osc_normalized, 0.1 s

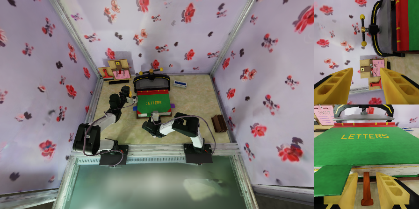R 260 9 45, 92 1 -40, 3 -100 2, 37. L 392 192 226, 92 -36 -12, -12 4 -99, 55. Camera -167 -2 963, 50 -1 -86, -2 -100 0

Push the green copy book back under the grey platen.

[0.038, 0.002, 0.005, 0.002, -0.007, 0.000, 0.18, 0.000, 0.000, 0.000, 0.000, 0.000, 0.000, -0.21]
